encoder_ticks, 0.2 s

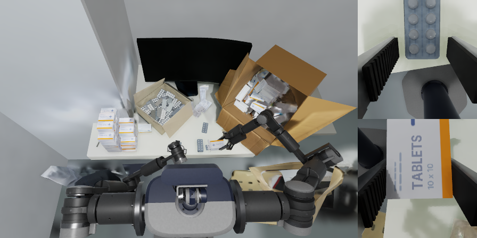R joints -52 46 49 -101 83 86 -57, 406 -228 59, -5 50 -86, 99 10 0, 51. L joints -101 -108 160 -103 11 115 -57, 383 37 13, 27 -4 -96, -16 -99 0, 48. Camera -93 34 1283, 49 -1 -87, -2 -100 0
1458,2568,2604,900,2989,3023,1404,51,900,821,3871,879,2171,3358,1405,48

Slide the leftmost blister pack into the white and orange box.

1458,2568,2604,900,2989,3023,1404,49,900,821,3871,879,2170,3358,1405,49
